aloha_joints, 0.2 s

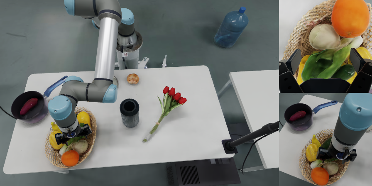R joints 110 -130 -69 -60 86 -28, 792 125 110, 17 0 -99, 72 -68 13, 88. Camera 855 470 960, -44 -18 -88, -40 91 1
[1.914, -2.278, -1.209, -1.045, 1.509, -0.488, 1.00]

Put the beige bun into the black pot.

[1.911, -2.311, -1.218, -1.006, 1.510, -0.490, 1.00]
